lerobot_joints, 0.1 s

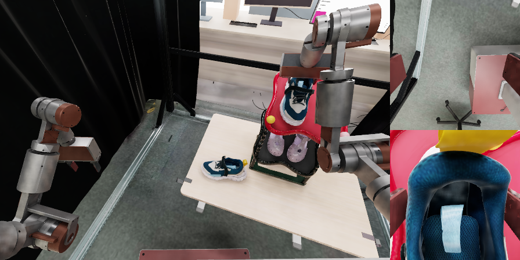R joints 162 -86 -98 -80 -16 117 10, 670 -405 459, 54 -39 -75, -41 -90 17, 76. L joints -115 -87 105 -108 -11 133 -19, 465 423 198, -3 2 -100, -2 -100 -2, 84. Torso joints 0. Base. Camera 60 -2 830, 69 -1 -72, -1 -100 0
{"right_j1.pos": 162.4, "right_j2.pos": -85.6, "right_j3.pos": -98.4, "right_j4.pos": -80.1, "right_j5.pos": -16.2, "right_j6.pos": 117.0, "right_j7.pos": 10.2, "right_grip.pos": 91, "left_j1.pos": -115.4, "left_j2.pos": -87.3, "left_j3.pos": 105.2, "left_j4.pos": -107.8, "left_j5.pos": -11.3, "left_j6.pos": 132.9, "left_j7.pos": -18.9, "left_grip.pos": 100, "t1.pos": 0.0, "forward.pos": 0.0, "left.pos": 0.0, "turn_left.pos": 0.0}

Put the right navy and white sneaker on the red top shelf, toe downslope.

{"right_j1.pos": 162.2, "right_j2.pos": -85.8, "right_j3.pos": -98.2, "right_j4.pos": -79.8, "right_j5.pos": -16.5, "right_j6.pos": 116.5, "right_j7.pos": 10.1, "right_grip.pos": 43, "left_j1.pos": -115.4, "left_j2.pos": -87.3, "left_j3.pos": 105.2, "left_j4.pos": -107.8, "left_j5.pos": -11.3, "left_j6.pos": 132.9, "left_j7.pos": -18.9, "left_grip.pos": 100, "t1.pos": 0.1, "forward.pos": 0.0, "left.pos": 0.0, "turn_left.pos": 0.0}
